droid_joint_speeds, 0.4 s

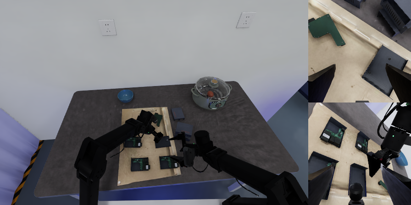R joints 23 76 34 8 -39 -72, 279 -71 117, 32 83 -45, 77 4 63, 85. L joints -32 116 87 -26 10 16, 417 1 59, 33 -46 -83, -78 -62 3, 87. Camera -43 28 837, 67 -3 -74, -6 -100 -1

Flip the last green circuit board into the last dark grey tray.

[-0.02, 0.14, -0.12, 0.69, -0.17, 0.00, 0.05, 0.03, 0.34, 0.54, -0.16, -0.22, -0.39, 0.04]
